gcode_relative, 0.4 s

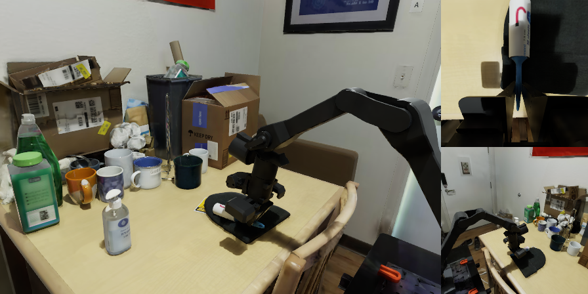R 447 -39 47, 16 0 -99, 1 -100 0, 7. Camera 113 486 454, 62 -72 -32, -75 -66 4

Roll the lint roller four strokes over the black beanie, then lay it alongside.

G91 G1 X10.7 Y35.2 Z6.5 A0.4 B-4.3 C-0.2 S1.0
